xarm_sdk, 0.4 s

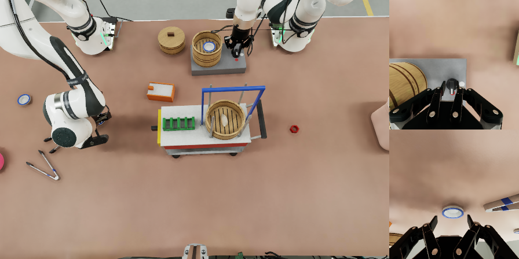R 421 -446 24, -56 -16 -81, 27 -96 0, 84. L 93 214 72, -2 -1 -100, -5 100 -1, 34. Camera 829 27 933, -35 -2 -94, 0 100 -2
right.set_servo_cartesian([421.3, -446.0, 23.8, -179.7, 35.8, 16.0])
right.set_gripper_position(792)
left.set_servo_cartesian([92.9, 213.7, 72.4, -179.3, -1.0, -177.4])
left.set_gripper_position(322)

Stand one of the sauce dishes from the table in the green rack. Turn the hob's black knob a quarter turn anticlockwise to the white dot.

right.set_servo_cartesian([424.4, -446.8, 14.4, -180.2, 35.2, 15.6])
right.set_gripper_position(798)
left.set_servo_cartesian([96.4, 213.9, 72.0, -179.7, 0.0, -177.2])
left.set_gripper_position(327)
